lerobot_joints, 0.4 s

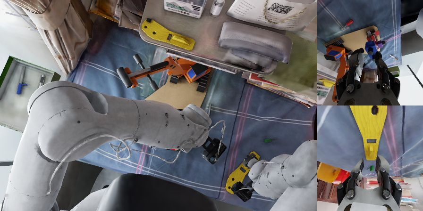R joints 28 -77 -101 -117 -79 6 19, 279 -351 44, 17 -8 -98, 45 89 0, 34. L joints -47 -100 41 -99 -13 -26 -36, 296 -51 241, 0 -4 -100, -91 41 -1, 29. Camera 218 8 1192, 16 4 -99, 27 -96 0
{"right_j1.pos": 28.1, "right_j2.pos": -76.5, "right_j3.pos": -101.2, "right_j4.pos": -116.7, "right_j5.pos": -79.2, "right_j6.pos": 5.9, "right_j7.pos": 19.1, "right_grip.pos": 28, "left_j1.pos": -46.8, "left_j2.pos": -100.1, "left_j3.pos": 41.0, "left_j4.pos": -99.2, "left_j5.pos": -13.5, "left_j6.pos": -25.6, "left_j7.pos": -35.5, "left_grip.pos": 24}

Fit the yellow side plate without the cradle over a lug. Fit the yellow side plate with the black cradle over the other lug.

{"right_j1.pos": 28.1, "right_j2.pos": -76.5, "right_j3.pos": -101.2, "right_j4.pos": -116.7, "right_j5.pos": -79.2, "right_j6.pos": 5.9, "right_j7.pos": 19.1, "right_grip.pos": 29, "left_j1.pos": -45.8, "left_j2.pos": -98.7, "left_j3.pos": 40.3, "left_j4.pos": -99.0, "left_j5.pos": -58.6, "left_j6.pos": 15.6, "left_j7.pos": -43.8, "left_grip.pos": 23}
